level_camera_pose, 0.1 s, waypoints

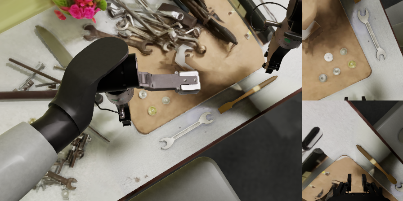R 282 850 320, 0 100 0, -24 0 -97, 22. L -59 856 203, 3 100 -1, 12 -1 -99, 30. Camera 941, 0 97 25, 100 0 0
R571713330500600500476500403022 L485714301503600499512499401030

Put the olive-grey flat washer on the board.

R570712330500600500476500403022 L477711299501600500511500401030
